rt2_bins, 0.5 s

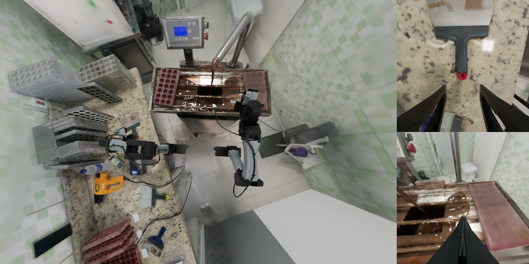R 331 -227 344, 90 -4 -44, -5 -100 0, 0. L 62 549 90, 26 16 -95, 48 -88 -1, 57. Camera 42 -7 957, 12 4 -99, 6 -100 -3

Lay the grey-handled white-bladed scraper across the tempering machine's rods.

0 128 128 128 128 128 128 255 140 129 128 130 120 129 115
